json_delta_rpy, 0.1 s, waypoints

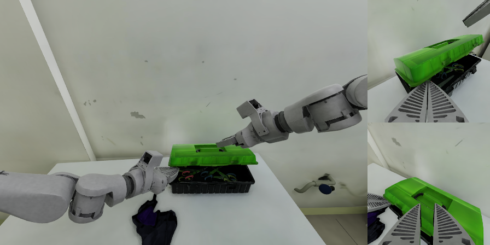R 512 -128 259, 56 43 -71, 59 -81 -2, 30. L 476 57 144, 67 -53 -52, -63 -78 -1, 0. Base. Camera 46 26 626, 86 0 -50, -1 -100 -1

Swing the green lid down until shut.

{"right": {"position": {"x": -1.3, "y": -5.3, "z": -1.0}, "rotation": {"roll": -0.8, "pitch": 1.7, "yaw": -0.8}, "grip": 0.41}, "left": {"position": {"x": -1.6, "y": 0.4, "z": -5.9}, "rotation": {"roll": 0.6, "pitch": 0.9, "yaw": 0.2}}, "base": {"forward": 0.0, "left": 0.1, "turn_left": 0.0}}
